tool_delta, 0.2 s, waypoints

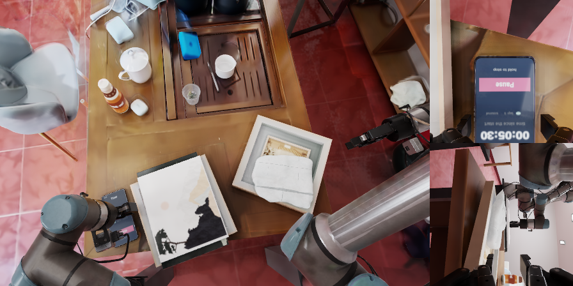R 421 756 238, -94 14 -31, -14 -99 -2, 38. L -300 838 23, 0 100 0, -93 0 -37, 87. Camera 851, 0 95 30, 100 0 0

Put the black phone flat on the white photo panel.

R500500500500500500500 L500500504500500500501
